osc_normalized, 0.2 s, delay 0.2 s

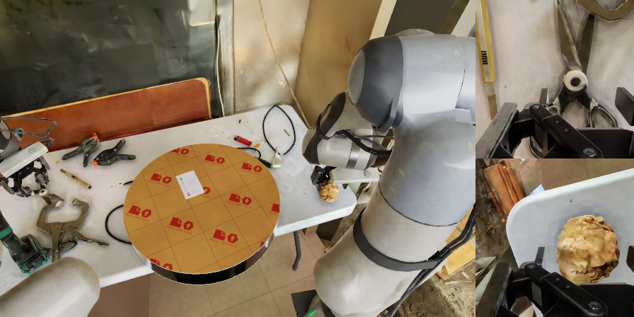R 377 -431 43, 0 0 -100, 9 100 0, 88. L 555 555 30, -11 -10 -99, -73 68 1, 74. Camera -187 -10 865, 67 -12 -73, -17 -99 0

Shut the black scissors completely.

[0.037, 0.050, 0.091, 0.005, -0.005, 0.090, -0.21, 0.000, 0.000, 0.000, 0.000, 0.000, 0.000, -0.69]
